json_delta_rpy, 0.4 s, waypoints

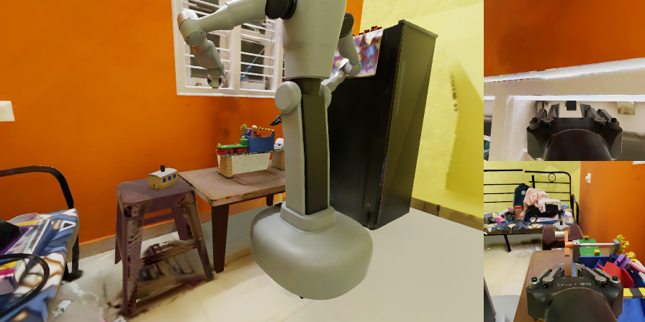R 286 -49 326, 4 91 -42, 100 -5 -1, 20. L 658 165 569, 87 -42 -25, 43 90 0, 39. Camera -814 885 450, 81 -53 -25, -54 -84 1

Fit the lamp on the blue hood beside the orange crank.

{"right": {"rotation": {"roll": 0.0, "pitch": -0.1, "yaw": 0.0}}, "left": {"position": {"x": 0.5, "y": 0.4, "z": -0.3}, "rotation": {"roll": 0.2, "pitch": 0.1, "yaw": -0.1}, "grip": 0.00}}
